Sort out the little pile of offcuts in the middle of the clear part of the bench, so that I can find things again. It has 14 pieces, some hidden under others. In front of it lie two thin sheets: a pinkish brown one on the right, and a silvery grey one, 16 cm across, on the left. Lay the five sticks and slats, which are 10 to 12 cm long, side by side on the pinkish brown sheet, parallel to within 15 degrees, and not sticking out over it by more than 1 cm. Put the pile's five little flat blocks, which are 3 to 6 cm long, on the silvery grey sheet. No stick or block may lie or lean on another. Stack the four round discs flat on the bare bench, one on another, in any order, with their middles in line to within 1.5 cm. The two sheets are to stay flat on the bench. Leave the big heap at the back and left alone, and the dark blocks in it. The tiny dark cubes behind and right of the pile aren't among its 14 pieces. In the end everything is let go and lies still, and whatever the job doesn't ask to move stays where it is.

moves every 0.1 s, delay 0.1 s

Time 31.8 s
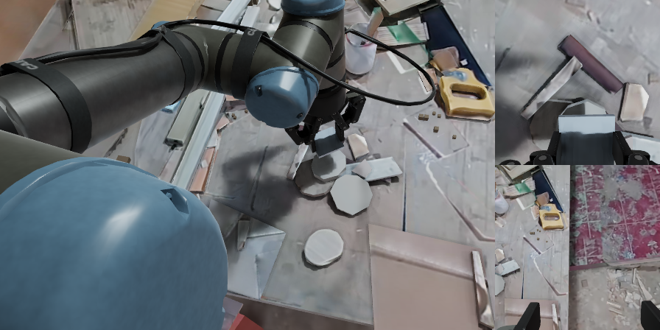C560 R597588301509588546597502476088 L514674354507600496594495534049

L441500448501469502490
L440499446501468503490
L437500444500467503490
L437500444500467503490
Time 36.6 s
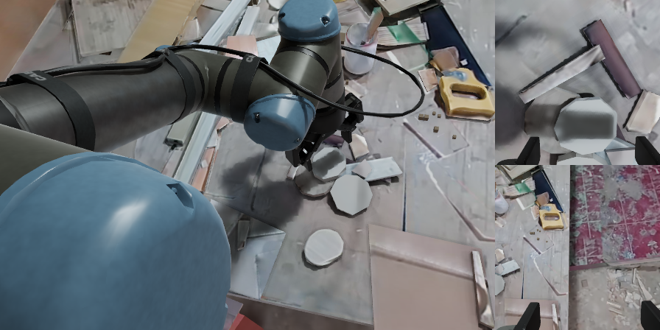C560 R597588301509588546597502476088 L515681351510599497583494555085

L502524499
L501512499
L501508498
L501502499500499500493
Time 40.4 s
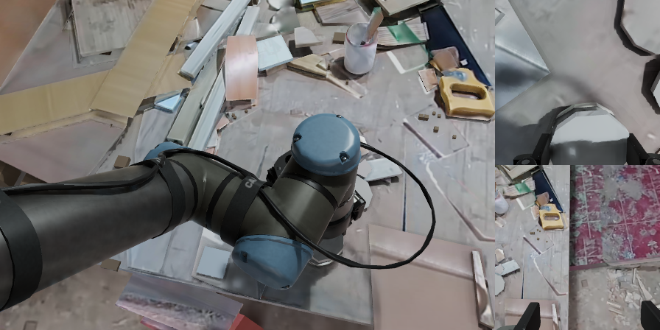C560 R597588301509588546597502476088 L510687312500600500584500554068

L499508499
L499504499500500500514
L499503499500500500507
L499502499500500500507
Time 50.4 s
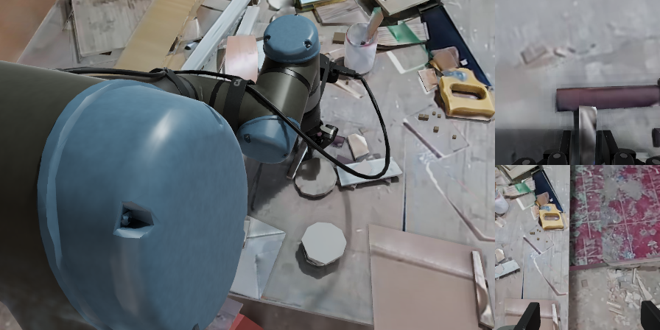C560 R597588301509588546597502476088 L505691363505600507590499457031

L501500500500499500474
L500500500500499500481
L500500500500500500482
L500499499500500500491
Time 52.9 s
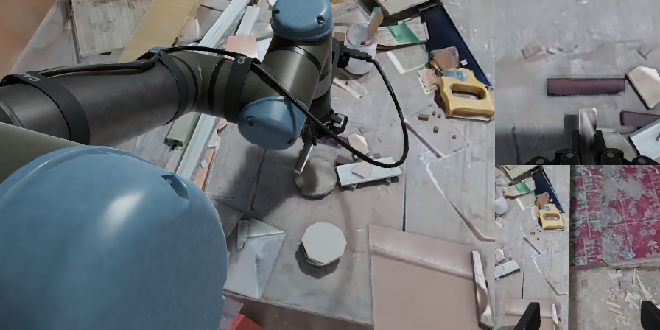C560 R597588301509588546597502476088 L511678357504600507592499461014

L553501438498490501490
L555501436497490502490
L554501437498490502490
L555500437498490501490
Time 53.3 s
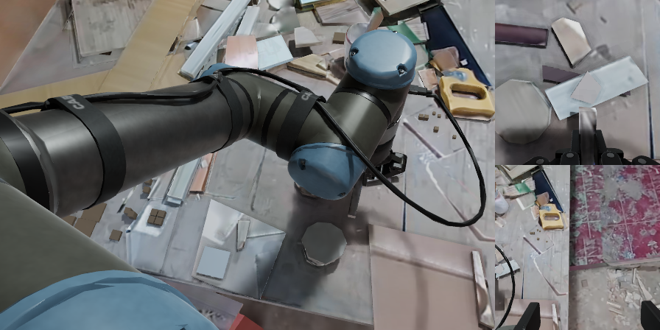C560 R597588301509588546597502476088 L530678335502600504596499473014

L555502436498490501490
L555503437497490501490
L555504437497490501490
L547512446498492501490
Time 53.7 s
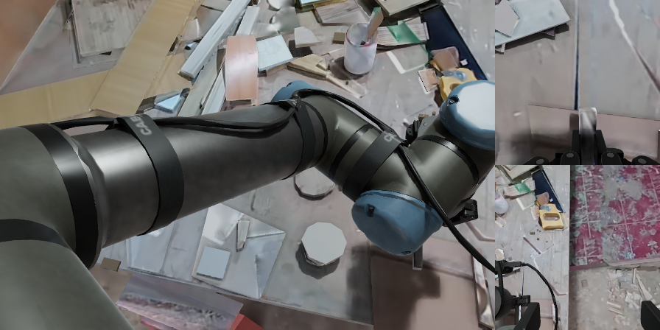C560 R597588301509588546597502476088 L550678312501600502599500485014

L539519454498493501490
L522527475499496501490
L511527488
L501524499
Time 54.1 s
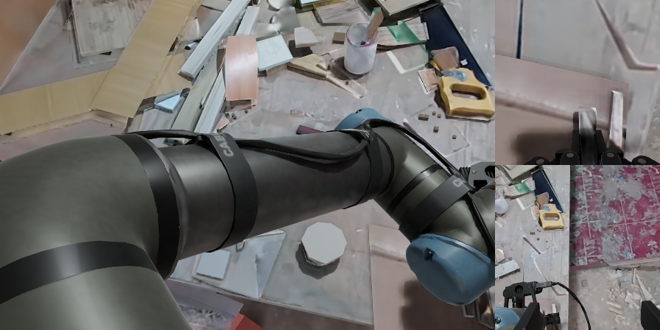C560 R597588301509588546597502476088 L563684298500600500600500493014

L499520499
L498513500
L498509500
L499505500500500500514
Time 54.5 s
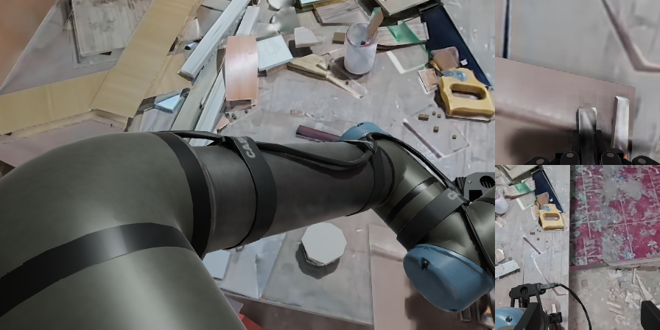C560 R597588301509588546597502476088 L563690298500600500600500493014

L499503500500500500508
L499502500500500500508
L498502500
L499502500
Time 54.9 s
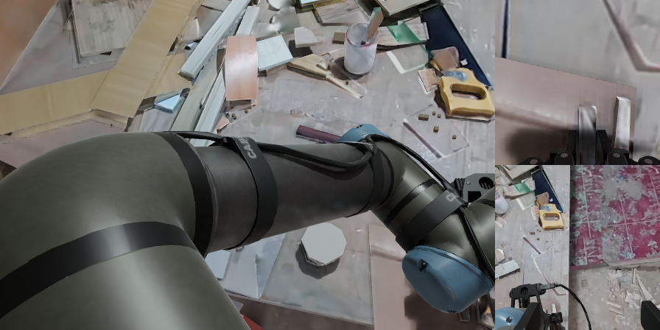C560 R597588301509588546597502476088 L563691298500600500600500493022

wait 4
L500496500
L500491500
L498472503500501500500
L497456506500503500500
L482448524501511500514
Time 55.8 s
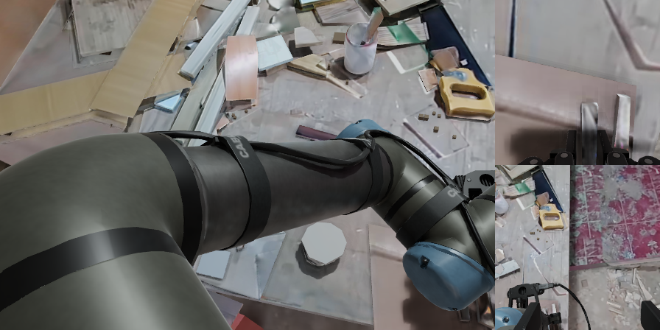C560 R597588301509588546597502476088 L562686298499600500600501493022

L469452539502518500514
L454469556504525499521
L450483561504528499508
L447496565504530499507
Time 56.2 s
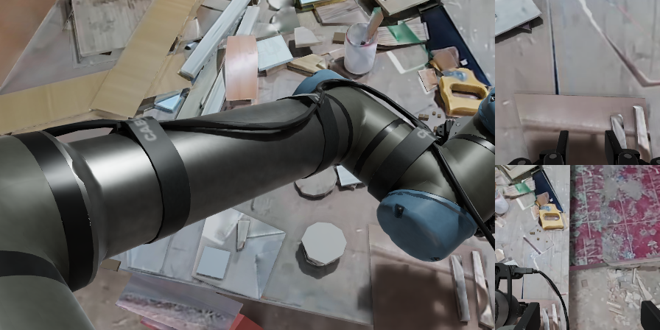C560 R597588301509588546597502476088 L551672312500600503596501470040

L448496566504530499500
L451498560503528499500
L455498555503526498500
L471499535502517499500
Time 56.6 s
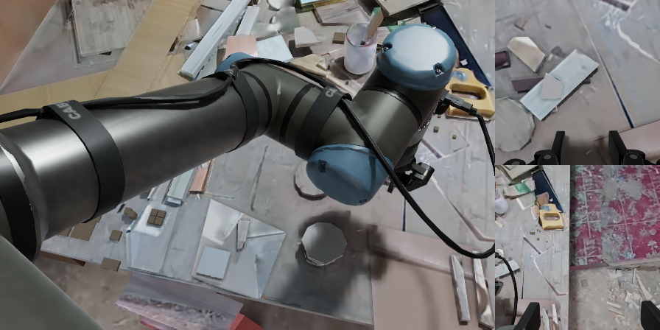C560 R597588301509588546597502476088 L532671335503600506579502439043

L485499519501509499500
L497499504
L498499503
hold
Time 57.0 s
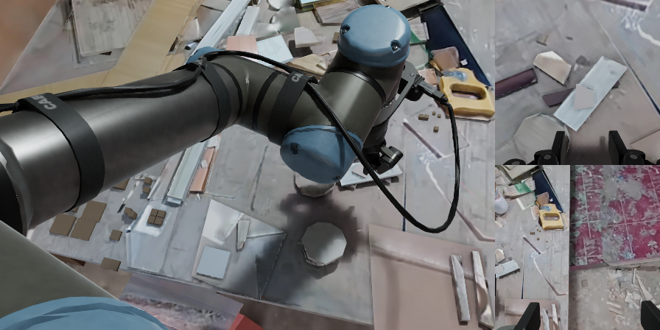C560 R597588301509588546597502476088 L527671342505600507571502430043

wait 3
L503501502
L506502505
L511514510
L515523513500500499500
L512534511
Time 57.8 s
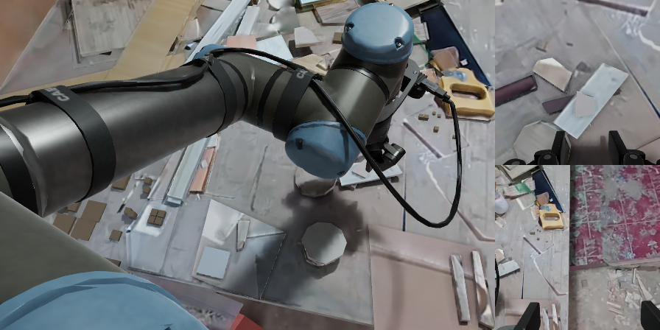C560 R597588301509588546597502476088 L529673345505600507571501430043

L508535506
L503531502
L502524500
L501513500
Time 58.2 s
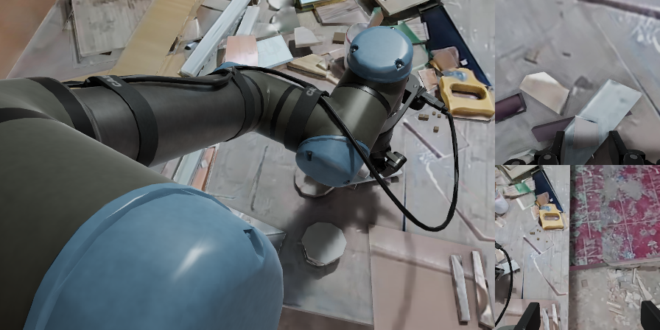C560 R597588301509588546597502476088 L531685347506600507571501430043

L501508499
L501503499500500500493
L501502499500500500493
L501501499500500500474
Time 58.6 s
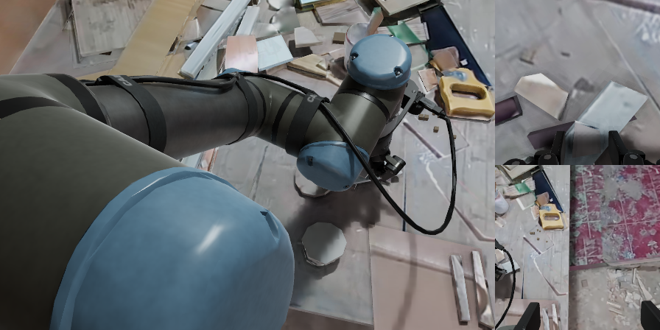C560 R597588301509588546597502476088 L531687348506600507571501429040

L500500499500500500480
L500500499500500500481
L500499499500500500492
L501491499500500500492
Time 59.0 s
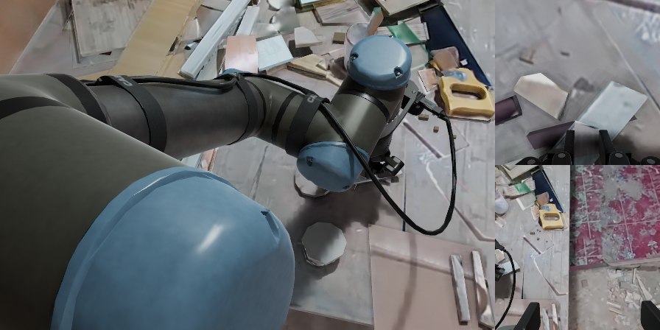C560 R597588301509588546597502476088 L531687347506600507571501429025

L501482499500500500492
L501471500
L500466501
L500472501501500500476
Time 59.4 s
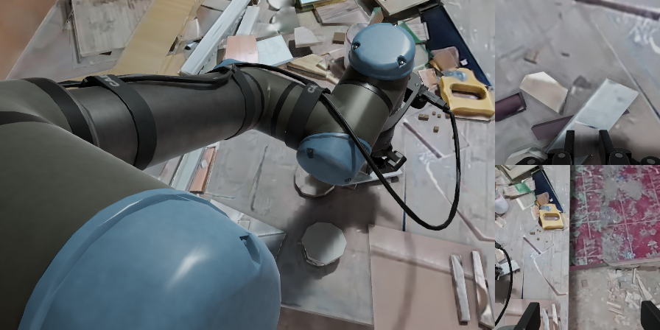C560 R597588301509588546597502476088 L531680347506600507571501429025

L500482501
L500493501
L501496500
hold
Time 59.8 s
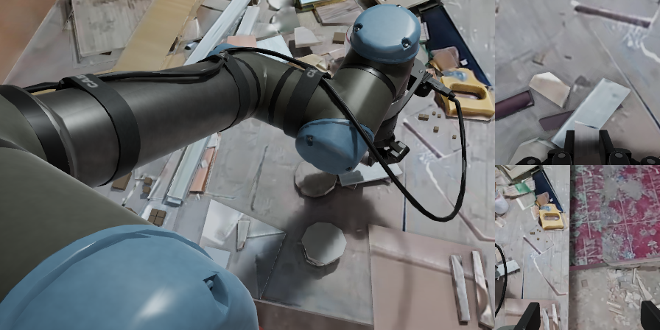C560 R597588301509588546597502476088 L532675347506600507571501429025

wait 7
L494500496499497500490
L488500493499495500490
L466501478498487501490
L449501466498480501490
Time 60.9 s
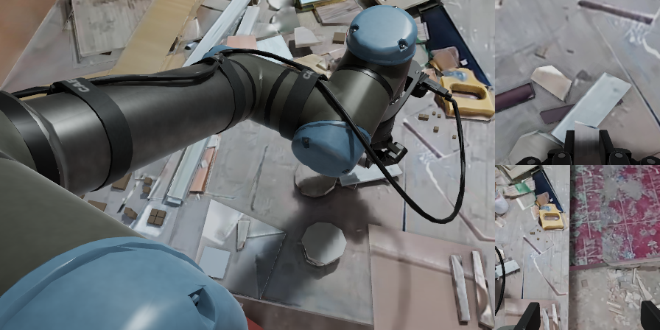C560 R597588301509588546597502476088 L529675345505600507574501432025

L434500456497474502490
L432500454497473502490
L430503453496473501490
L430506453496472501490
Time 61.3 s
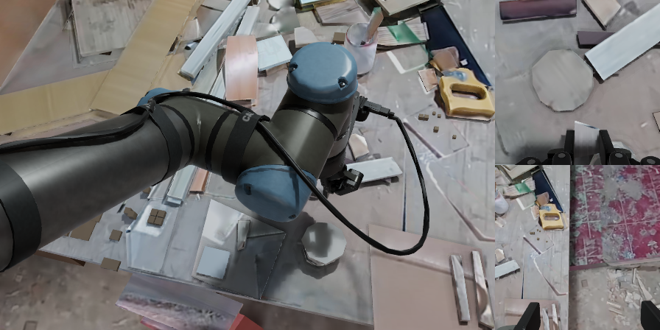C560 R597588301509588546597502476088 L507675330501600504591501458025

L443517462496477500490
L455525469497482501490
L477532484498491500490
L489531492499495500490
